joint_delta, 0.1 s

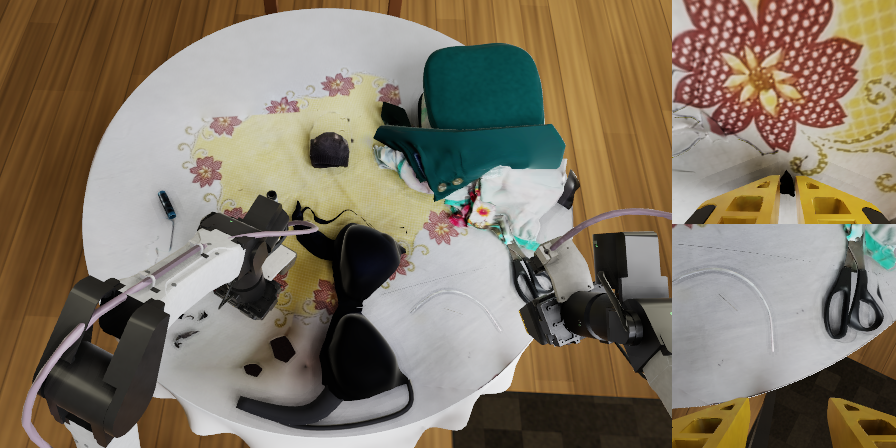R joints 4 74 59 -53 -8 -20, 286 -263 153, 36 18 -92, 43 -90 0, 39. L joints -22 113 72 -51 0 7, 314 180 12, -3 1 -100, -49 -87 0, 6. Camera 32 34 904, 45 1 -90, 5 -100 1

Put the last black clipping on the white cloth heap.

R500500500500500500501 L500480536461500500499
